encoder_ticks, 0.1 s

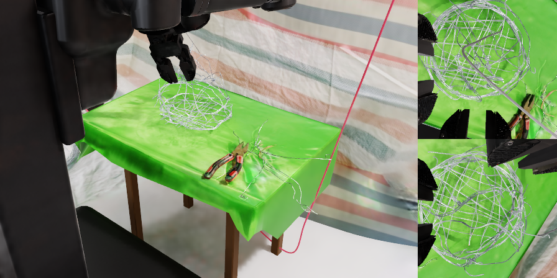R joints -91 -19 108 -119 -140 13 -80, 350 35 171, 42 1 -91, 46 -86 20, 29. L joints -88 51 -84 -105 76 73 -28, 402 143 202, -10 -41 -91, -85 -44 29, 30. Camera -578 -798 755, 66 52 -54, 62 -78 0
1008,1828,3271,695,452,2193,1136,29,1048,2626,1087,856,2910,2884,1725,30

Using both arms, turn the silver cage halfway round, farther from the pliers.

1009,1842,3288,723,458,2193,1147,30,1065,2617,1084,861,2911,2874,1738,30
